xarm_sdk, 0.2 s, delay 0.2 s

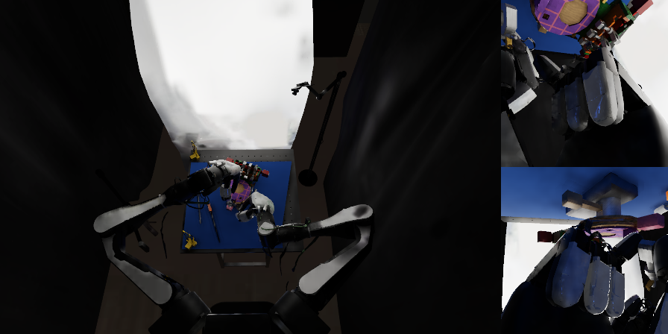R 335 15 116, 30 90 -30, -88 38 27, 11, tips 47 92 64, 49 54 69, 27 75 4, 40 74 -11, 54 71 -26. L 371 47 197, -41 -53 -75, 90 -37 -23, 24, tips 30 -100 71, 28 -52 73, 13 -73 13, 26 -76 -3, 41 -77 -15. Camera -139 -24 1206, 53 0 -85, 0 -100 0
right.set_servo_cartesian([334.9, 14.8, 116.1, 138.5, 66.3, -152.4])
right.set_gripper_position(100)
right.move_thumb(46.9, 92.1, 64.0)
right.move_index(48.7, 54.0, 69.3)
right.move_middle(27.2, 74.8, 3.5)
right.move_ring(40.2, 74.4, -10.9)
right.move_little(53.9, 71.0, -25.8)
left.set_servo_cartesian([371.0, 47.2, 197.5, -162.9, 38.7, 78.3])
left.set_gripper_position(214)
left.move_thumb(30.2, -99.9, 71.0)
left.move_index(28.1, -52.4, 73.2)
left.move_middle(13.2, -72.9, 13.5)
left.move_ring(26.3, -76.2, -2.5)
left.move_little(41.4, -76.9, -14.5)

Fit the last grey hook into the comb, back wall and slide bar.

right.set_servo_cartesian([333.5, 14.4, 111.3, 107.9, 58.0, -180.0])
right.set_gripper_position(0)
right.move_thumb(46.9, 92.2, 64.0)
right.move_index(48.7, 53.9, 69.3)
left.set_servo_cartesian([388.0, 49.0, 216.2, -156.1, 48.0, 93.4])
left.set_gripper_position(333)
left.move_thumb(29.5, -103.7, 71.9)
left.move_index(28.5, -49.1, 74.4)
left.move_middle(13.2, -72.9, 13.4)
